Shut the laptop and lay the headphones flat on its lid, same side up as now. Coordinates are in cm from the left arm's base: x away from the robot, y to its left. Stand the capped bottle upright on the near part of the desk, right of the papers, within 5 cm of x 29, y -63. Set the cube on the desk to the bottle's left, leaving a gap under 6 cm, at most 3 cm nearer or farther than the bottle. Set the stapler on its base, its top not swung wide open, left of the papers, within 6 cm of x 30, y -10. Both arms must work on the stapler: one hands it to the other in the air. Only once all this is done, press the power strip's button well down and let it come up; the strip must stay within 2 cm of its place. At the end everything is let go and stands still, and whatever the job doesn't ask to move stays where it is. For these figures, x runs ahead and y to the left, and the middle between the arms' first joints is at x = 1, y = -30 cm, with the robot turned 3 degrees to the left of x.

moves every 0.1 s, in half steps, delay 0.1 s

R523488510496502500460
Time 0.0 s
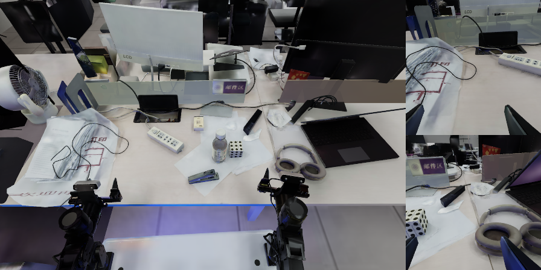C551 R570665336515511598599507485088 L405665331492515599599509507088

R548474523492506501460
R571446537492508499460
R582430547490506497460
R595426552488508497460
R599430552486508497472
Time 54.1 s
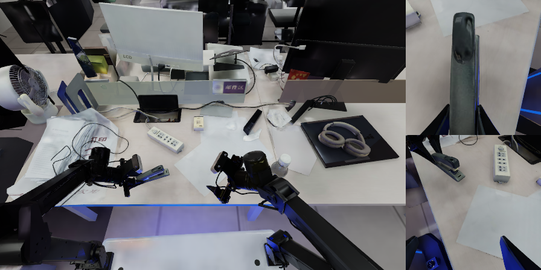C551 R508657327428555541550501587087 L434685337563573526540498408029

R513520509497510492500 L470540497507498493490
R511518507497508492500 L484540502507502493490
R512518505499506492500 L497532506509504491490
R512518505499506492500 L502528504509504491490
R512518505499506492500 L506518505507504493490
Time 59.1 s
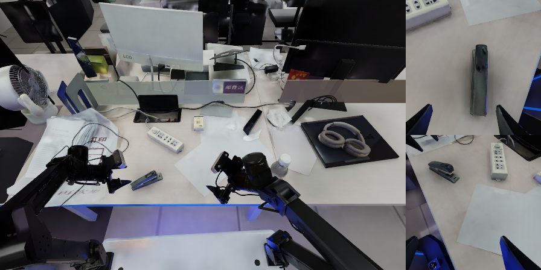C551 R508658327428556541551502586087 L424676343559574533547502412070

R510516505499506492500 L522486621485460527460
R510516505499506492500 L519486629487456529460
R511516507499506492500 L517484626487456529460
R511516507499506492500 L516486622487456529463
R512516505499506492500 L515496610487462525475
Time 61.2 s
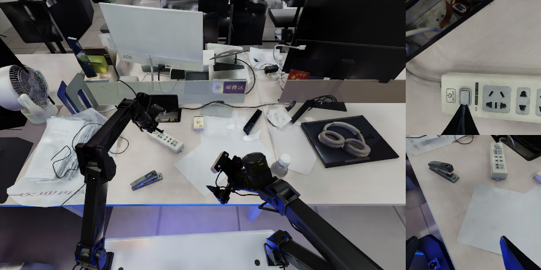C551 R508657327429556542551502586087 L438684405508593535583513445000

R511516507501506492500
R511518507499506492500
R511518507499506492500
R509518507499506492500
R509518507499506492500
R511516507499506492500
R511516507501506492500
R511516507501506492500
R511516507499506494500
R511518507499506492500
R510516505499504492500
R510518505499504492500
R510518505499504494500
R510516505499504494500
R508516505499504492500
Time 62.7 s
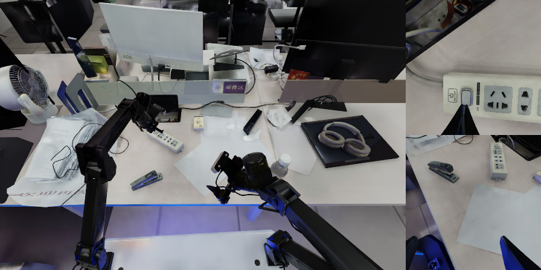C551 R508657327428556541551502586087 L438684405508593535583514445000

R508516505499504492500
R510516505501506492500
R510516505501506492500
R511516507499506492500
R511518507499506492500
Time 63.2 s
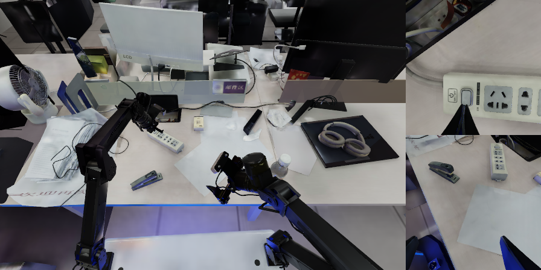C551 R508657327428556542551502586087 L438684405508593535583514445000

R511518507499506492500
R509516507499506494500
R509516507499506492500
R510516505499504492500 L500506500
R511516507501506492500 L500512500
R511516507501506494500 L500520502500498500500
R511516507499506494500 L500522504
R509518507499504492500 L499524506
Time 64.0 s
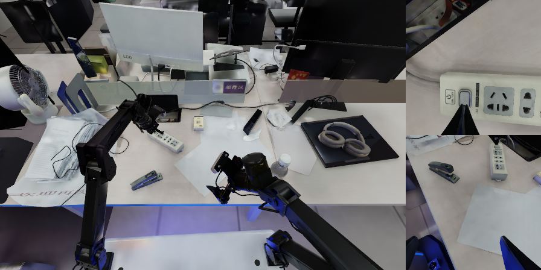C551 R508657327428556542551502586087 L438687405507594534583514445000

R510518505499504492500 L500526504
R510516505499504494500 L500526502
R510514503499504494500 L500524502
R508516503499504494500 L500518502
R508516503499504492500 L500516498
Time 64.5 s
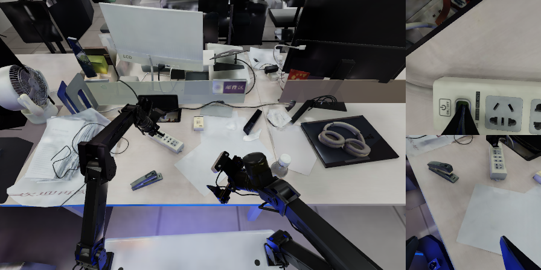C551 R508657327429556542552502586087 L438691406507593536583515446000

R510516505499504492500 L498516496
R510518505499504492500 L499514494
R510516505499506492500 L499514492
R510516505499506492500 L499514492
R510516505499506492500 L499514492
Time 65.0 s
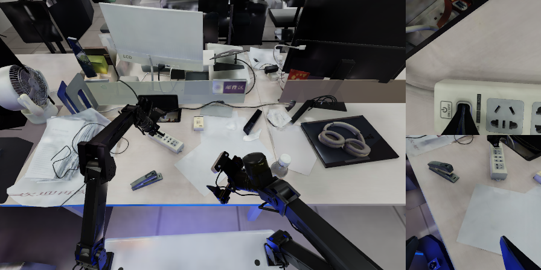C551 R508658327429556542551502586087 L438691406508593537583515446000

R511516507499506492500 L499514492
R511516507499506492500 L499514492
R510516505499506492500 L499514492
R510516505499506492500 L499514492
R511516507499506492500 L499516492
R511516507499506494500 L499514492
R511516507499506494500 L499514492
R510516505499504494500 L499514492
R508516505499504494500 L499514492
R508516505499504492500 L499514492
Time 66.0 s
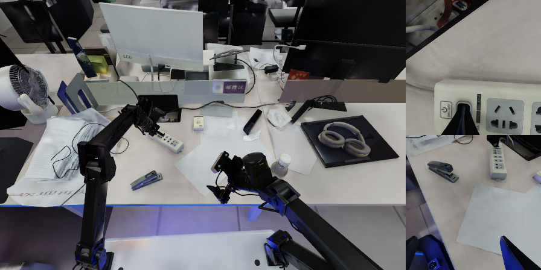C551 R508658327429556542551502586087 L438691406508593537583515446000

R510516505499504492500 L499516492
R510514505501506492500 L499514492
R510514505499506494500 L499514492
R510516505499506494500 L499514492
R511516507499506492500 L499514492
R509516507499504492500 L499516492
R510518505499504492500 L499514492
R510516505499504494500 L499514492
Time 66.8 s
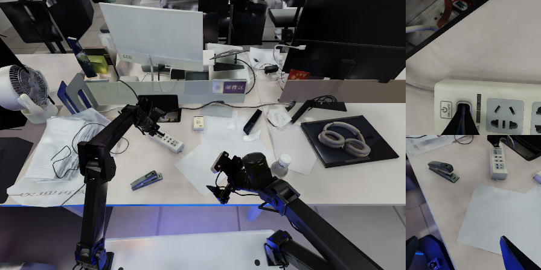C551 R508658327429556542551502586087 L438691406508593537583515446000

R510516505499504494500 L499516492
R510516505499504492500 L499516492
R510516503501504492500 L499514492
R510516505499506492500 L499514492
R510516505499506492500 L499514492
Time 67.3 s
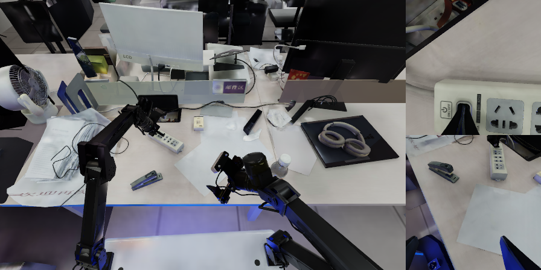C551 R508657327428556542551502586087 L438691406508593537583515446000

R510518505499506492500 L499516492
R511518507499506492500 L499514492
R511518507499506492500 L499514492
R511518507499506492500 L497498490
R512516505499506492500 L497480488
R512516505499506492500 L496450479496498498500
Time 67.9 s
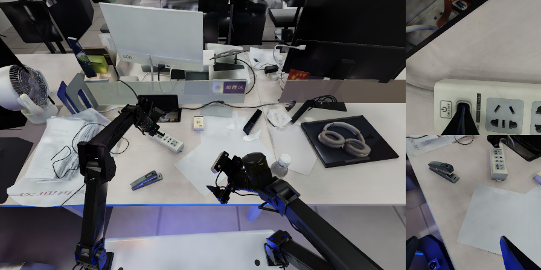C551 R508658327429556542551502586087 L438691406507593536583515446000

R508514505499504494500 L494422475503496494500
R508514505498504496500 L489410447512494483540
R508512503 L488410424523492470540
R506512503 L486416420530490463540
R506510503 L487416426534490461540
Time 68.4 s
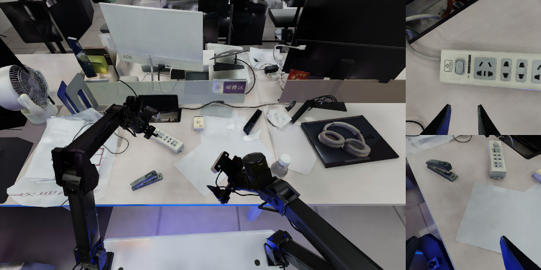C551 R509658327430557542552501585087 L434674390517588544586508450043

R506512503 L496432445527492469540
R506512503 L498448462521494474531
R506512503 L502474482512498485514
R506510505 L503488494505500492500
R506510505 L504494502
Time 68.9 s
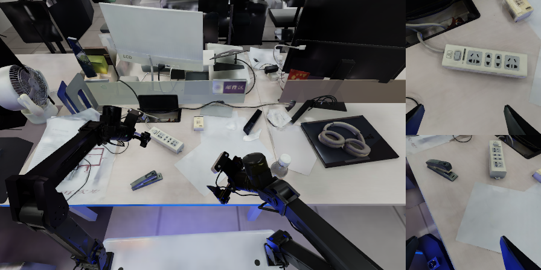C551 R509658327430557542552502585087 L433664381527579555589501455087

R506508505 L504496502
R506508503 L504496502
R504508502 L504494502
R504508502 L504496500
R506508505 L504496500
R506508505 L504496502
R504508502 L504496502
R504506502 L504494500
R506506503 L504496500
R506506503 L504496502
R504508502 L504496502
R504508502 L504494502
R504508502 L504494502
R504508504 L504496500
R506508505 L504496500
R506506505 L504496502
R504506502 L504496502
R504506502 L504496502
R504506502 L504496502
R504506502 L504496500
R504506502 L502496500
R504506502
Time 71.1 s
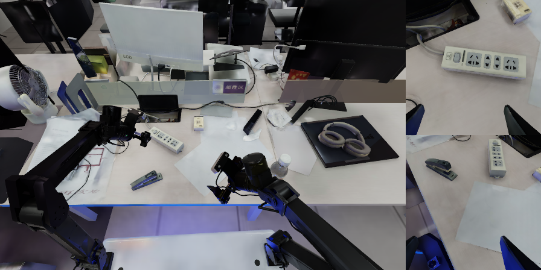C551 R509659327430558542552502585087 L433664381528578556589501454087

R504506502
R504506502
R504506502
R504506502
R502504502
hold
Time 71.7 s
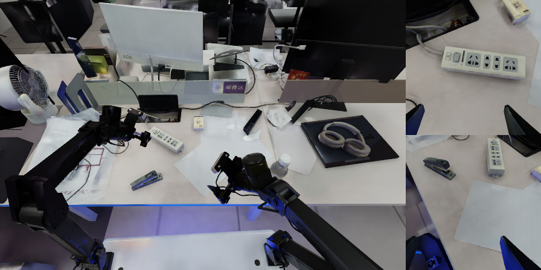C551 R509659328431558543553501585087 L433664381528578556589500454087

hold
hold
hold
hold
hold
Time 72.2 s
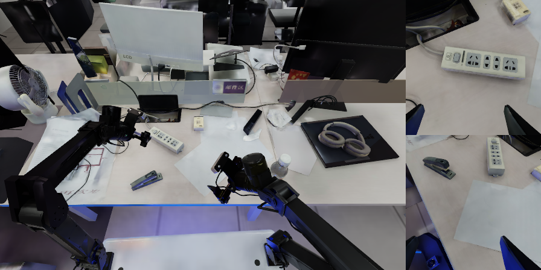C551 R509659328431558543553501585087 L433664381528578556589500454087

done
